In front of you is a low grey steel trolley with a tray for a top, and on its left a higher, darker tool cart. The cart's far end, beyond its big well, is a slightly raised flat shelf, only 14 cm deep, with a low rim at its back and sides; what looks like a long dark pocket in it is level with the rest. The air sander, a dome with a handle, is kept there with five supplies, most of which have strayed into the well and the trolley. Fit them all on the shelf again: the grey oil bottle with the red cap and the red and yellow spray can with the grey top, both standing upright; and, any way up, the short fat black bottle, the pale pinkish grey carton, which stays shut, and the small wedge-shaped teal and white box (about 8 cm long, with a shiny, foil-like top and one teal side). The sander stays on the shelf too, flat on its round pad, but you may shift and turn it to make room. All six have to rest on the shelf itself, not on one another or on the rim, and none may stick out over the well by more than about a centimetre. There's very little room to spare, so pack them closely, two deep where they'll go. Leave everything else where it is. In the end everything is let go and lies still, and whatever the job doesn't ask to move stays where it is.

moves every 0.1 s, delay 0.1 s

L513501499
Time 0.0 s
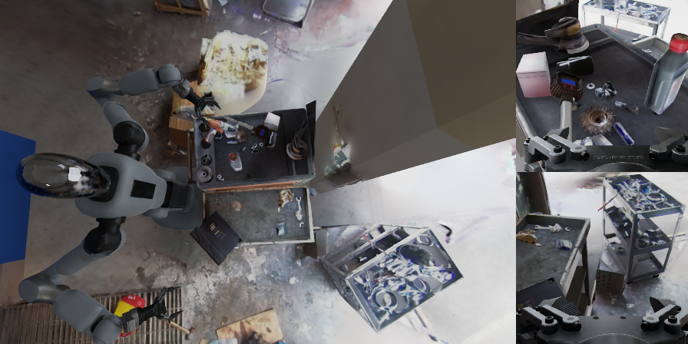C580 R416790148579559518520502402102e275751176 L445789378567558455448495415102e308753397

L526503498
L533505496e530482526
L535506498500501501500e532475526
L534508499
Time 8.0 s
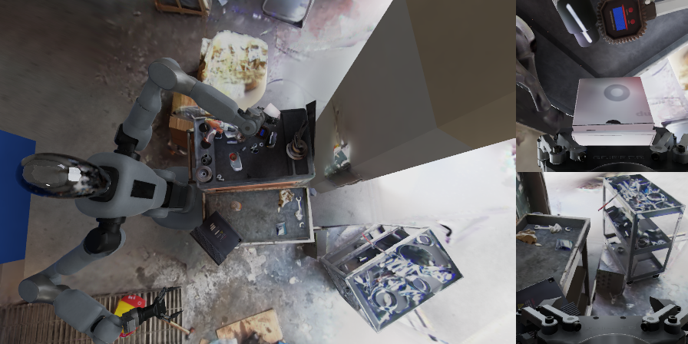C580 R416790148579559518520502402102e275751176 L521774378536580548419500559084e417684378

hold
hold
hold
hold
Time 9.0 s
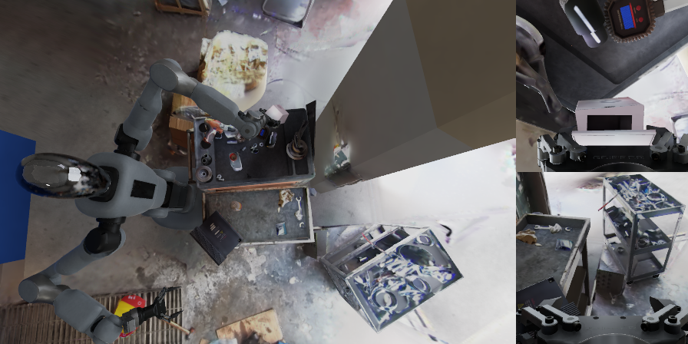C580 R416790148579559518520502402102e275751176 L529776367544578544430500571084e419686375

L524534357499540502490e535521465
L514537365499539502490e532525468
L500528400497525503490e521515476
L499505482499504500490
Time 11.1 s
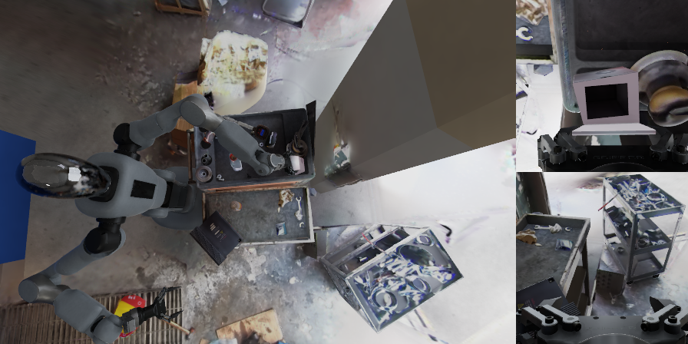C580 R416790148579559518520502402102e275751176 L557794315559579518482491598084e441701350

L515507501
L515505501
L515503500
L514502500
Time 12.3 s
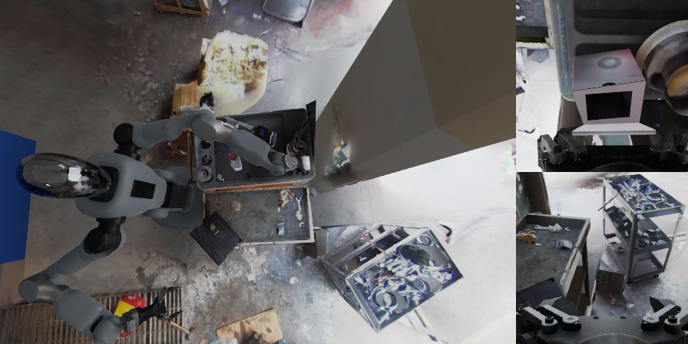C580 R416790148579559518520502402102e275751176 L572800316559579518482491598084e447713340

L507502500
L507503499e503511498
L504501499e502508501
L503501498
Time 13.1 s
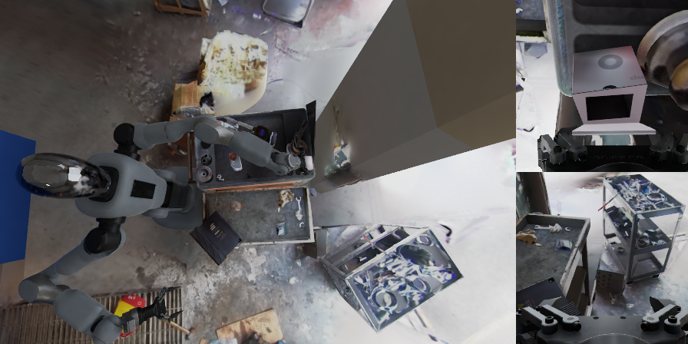C580 R416790148579559518520502402102e275751176 L576801316559578518482491598084e448718338

L503502498
L502502498
L500501498
L499501498
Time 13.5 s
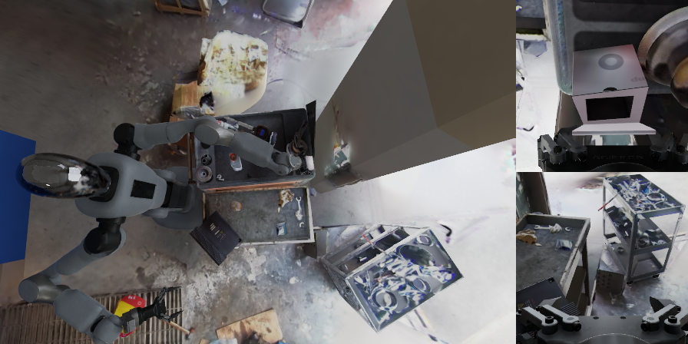C580 R416790148579559518520502402102e275751176 L577801316559578518482491598084e448719337

L499501498
L499502497
L499502498
L499501498
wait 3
L498503500500500500509
L496506501499499501500
L494509500498498501500
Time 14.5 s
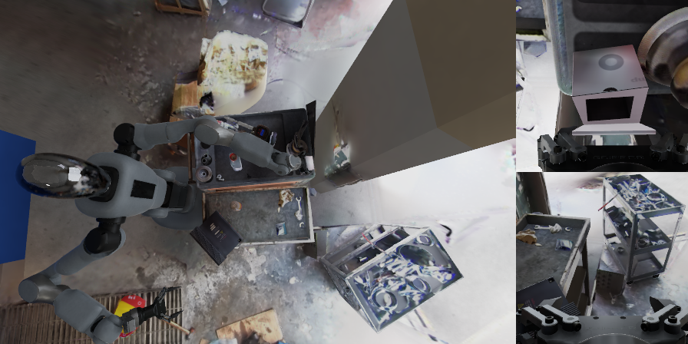C580 R416790148579559518520502402102e275751176 L576802316559579518482491598084e448719337

L494510500498498500500
L493513500497499499500
L493513500497499500500
L495508500
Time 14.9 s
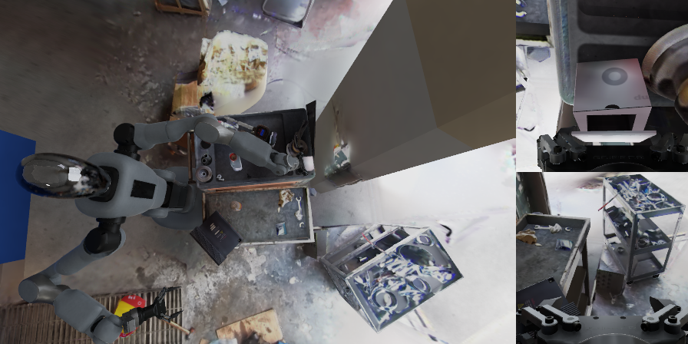C580 R416790148579559518520502402102e275751176 L574806316559579516480494598084e448720339

L498506501
L499507501499499499500
L498508501498499499500
L499505501
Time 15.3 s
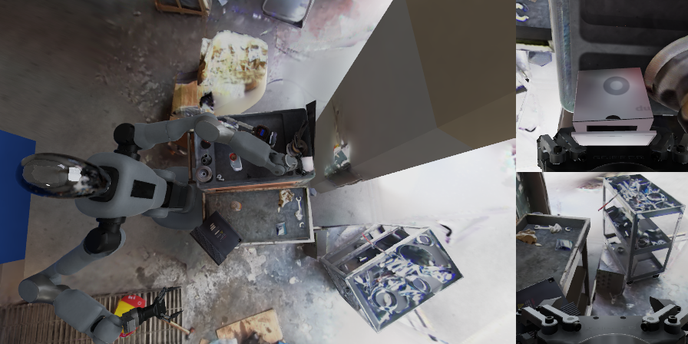C580 R416790148579559518520502402102e275751176 L573809316559579515480496598084e448720341

L500504501
L500504501499499500500e501507505
L500504502e500507506
L500502502
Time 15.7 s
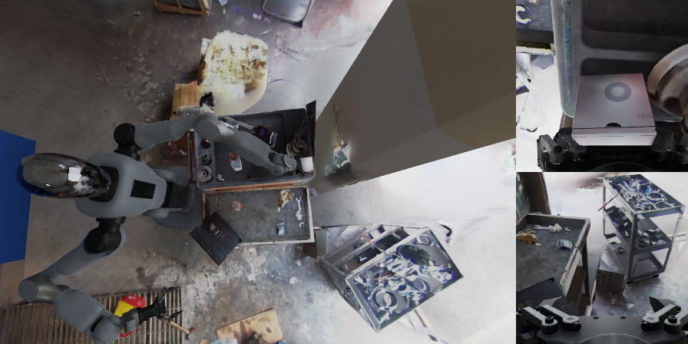C580 R416790148579559518520502402102e275751176 L573811315559579514479498598084e448722342

L501502503
L501503502499499500500
L501502503
L501501502
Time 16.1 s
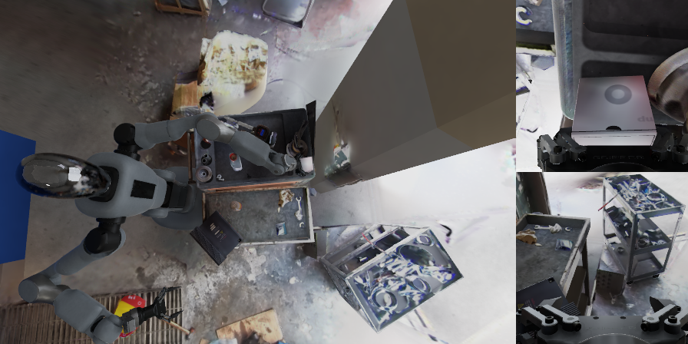C580 R416790148579559518520502402102e275751176 L573812315559580514479498598084e448723342

L501500502
L501500502
L501500502
L501500502
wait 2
L500500501500500500517
L500500501500500500517
L500499501500500499514
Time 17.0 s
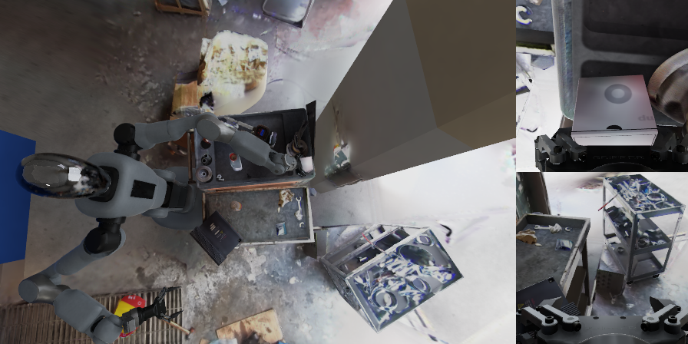C580 R416790148579559518520502402102e275751176 L573812315559580514479499598092e448723343

hold
hold
hold
hold
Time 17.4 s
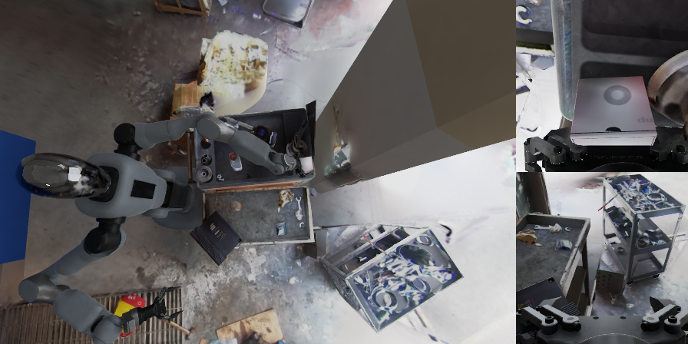C580 R416790148579559518520502402102e275751176 L573812316559580514478499598101e448722344

L490492498
L479485496
L467477493
L458475490
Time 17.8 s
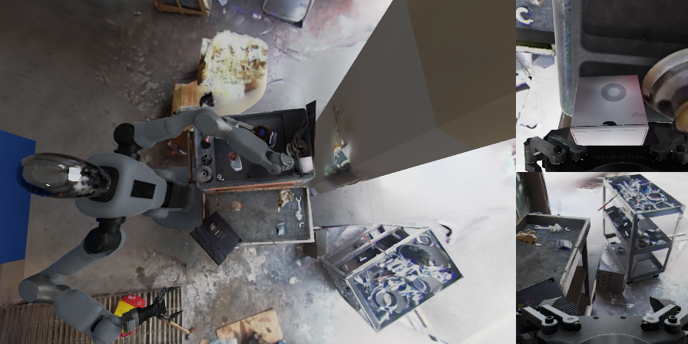C580 R416790148579559518520502402102e275751176 L566806316560579515477499597101e445716350

L455472489
L453472490
L457475493
L461477495
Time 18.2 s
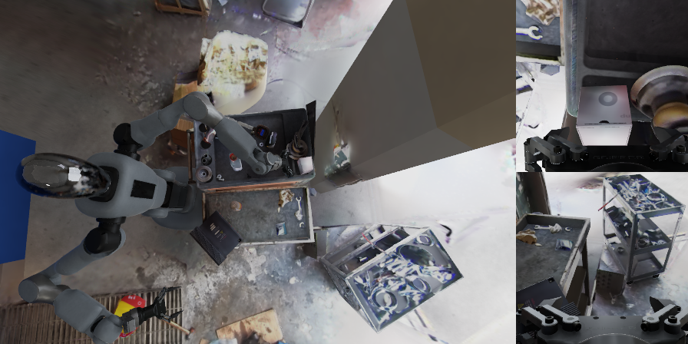C580 R416790148579559518520502402102e275751176 L552795314560579514478499597101e440706359

L477488497
L491497497
L498502500
hold
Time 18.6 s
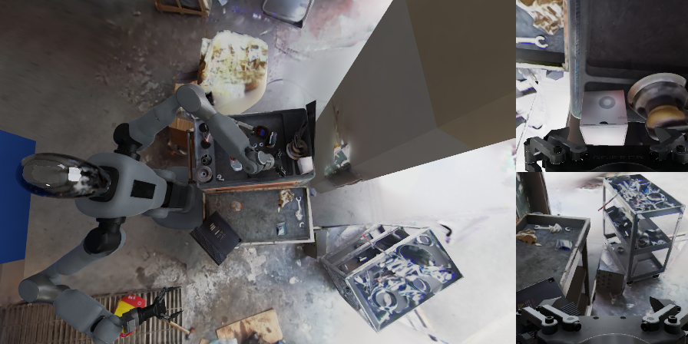C580 R416790148579559518520502402102e275751176 L544790313560579513479500598101e436701364

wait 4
L497500501e499499501
L489499502e496495504
L479497504501500500500e491490510
L469495504e486486514
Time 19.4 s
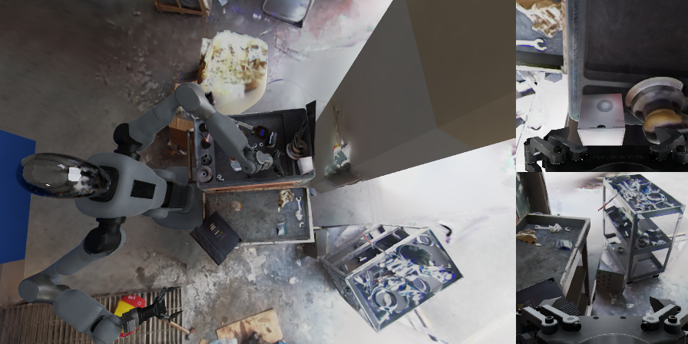C580 R416790148579559518520502402102e275751176 L541790313559579514478499598101e435699365

L458496505501501499500e482484518
L448497507e478483522
L439501507e475483523
L433503506e474484523
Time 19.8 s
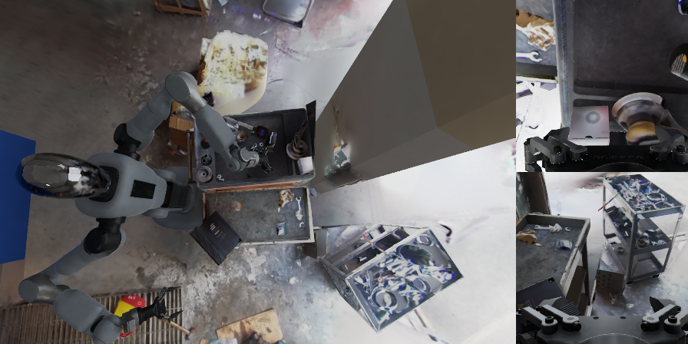C580 R416790148579559518520502402102e275751176 L521788317561578515478499597101e426693374

L429505507e473486523
L428506507500501502500e473489522
L430507506e474492521
L436506505499501502500e477494518
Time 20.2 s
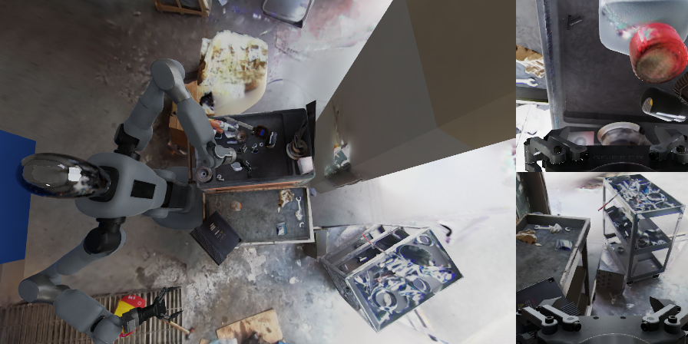C580 R416790148579559518520502402102e275751176 L498789321560579515477499597101e417688382

L444506504e479496516
L458504503499501501500e485497512
L474504501e490498507
L489501500e496499503
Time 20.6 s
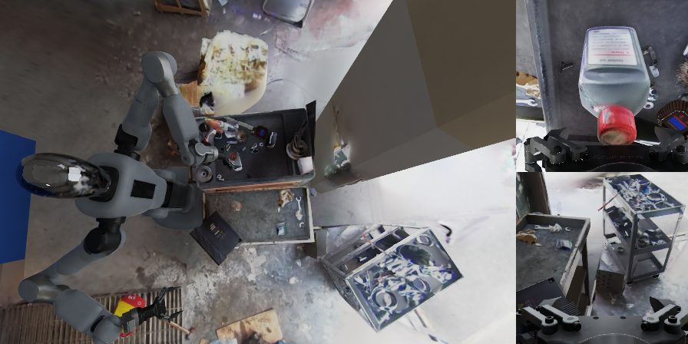C580 R416790148579559518520502402102e275751176 L478791322559580513478500598101e410687387

L497500500
hold
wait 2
L497507499
L493516498
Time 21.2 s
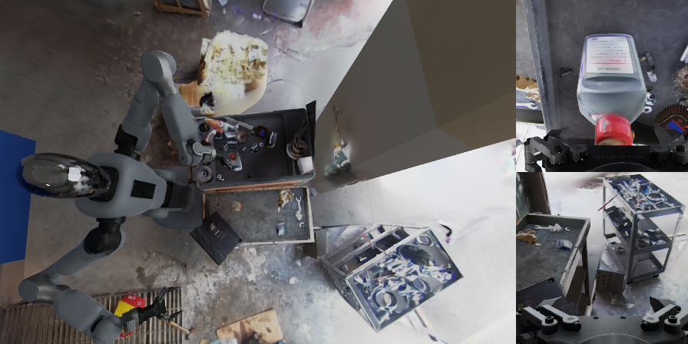C580 R416790148579559518520502402102e275751176 L476792322559580513478500597101e410687387

L490523498
L491523498
L495521499
L497519499
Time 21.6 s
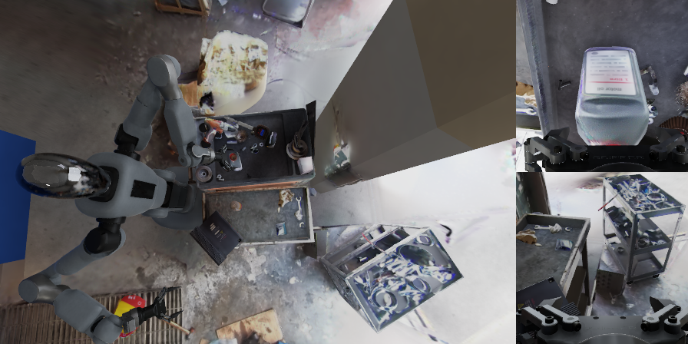C580 R416790148579559518520502402102e275751176 L474800322559580513478500597101e414689385

L500516500
L502513500e508511501
L504508501e505511504
L503505501
